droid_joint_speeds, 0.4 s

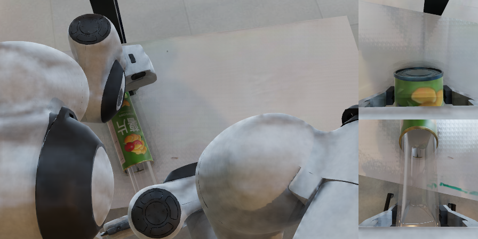R joints 46 27 -4 -145 -55 177 133, 281 79 42, 13 3 -99, 16 -99 -1, 56. L joints -9 38 -4 -119 6 157 19, 562 125 40, 0 0 -100, 16 -99 0, 69. Camera 148 58 937, 34 -7 -94, -20 -98 0

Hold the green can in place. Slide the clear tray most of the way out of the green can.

[0.00, 0.00, 0.00, 0.00, 0.00, 0.00, 0.00, 0.01, 0.00, 0.00, 0.00, 0.00, 0.00, 0.00, 0.00, 0.00]
